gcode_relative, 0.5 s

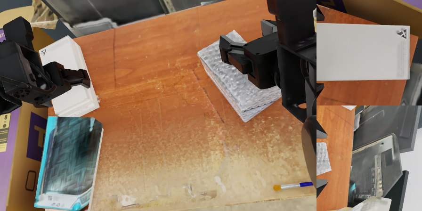R 411 -233 204, 76 36 -54, 28 -93 -23, 64. L 456 171 51, 17 5 -98, 27 -96 0, 93. Camera 106 -225 739, 36 25 -90, -8 -95 -29

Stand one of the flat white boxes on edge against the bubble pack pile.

T1 G91 G1 X57.5 Y111.6 Z17.2 A17.8 B3.8 C1.2 S40.5
T2 G91 G1 X2.4 Y-4.4 Z23.0 A-0.7 B0.0 C0.0 S69.4
